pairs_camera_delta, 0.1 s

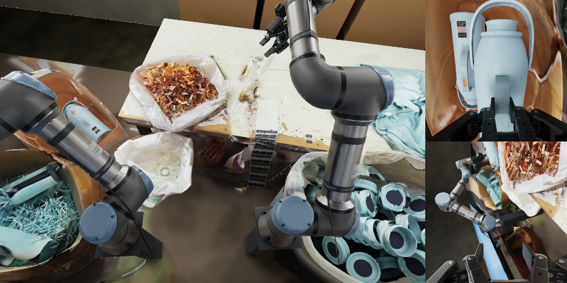R 197 -350 925, -74 66 11, 44 35 83, 64. L -863 -115 1229, 0 24 97, -60 78 -19, 23. Camera 998, 0 -49 -87

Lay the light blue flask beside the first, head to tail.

R: position x=+0 y=+0 z=+0 | L: position x=+1 y=+6 z=+10 rotation rx=+0.0 ry=+0.2 rz=+0.1 grip=-23
